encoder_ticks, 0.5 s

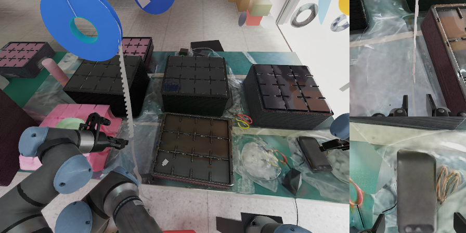R joints -115 -88 -124 -54 93 -32, 346 -622 119, 8 1 -100, 12 -99 0, 87. L joints -36 -33 -146 -94 60 69, 292 274 165, 38 -33 -86, -30 -93 23, 27. Camera 66 1 750, 53 9 -84, 9 -99 -4
743,1047,637,1432,3102,1684,87,1638,1670,388,980,2726,2833,27

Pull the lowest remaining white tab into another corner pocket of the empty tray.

743,1047,637,1432,3102,1684,88,1580,1613,369,1092,2727,2764,27
